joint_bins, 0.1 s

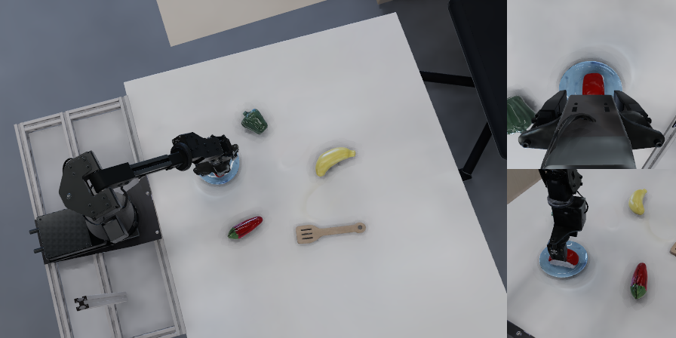R joints 12 -1 43 7 47 81, 231 51 54, 1 1 -100, -97 -26 -1, 56. Camera 236 -195 1452, 4 15 -99, 96 -28 0

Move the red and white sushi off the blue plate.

128 128 128 128 128 128 255
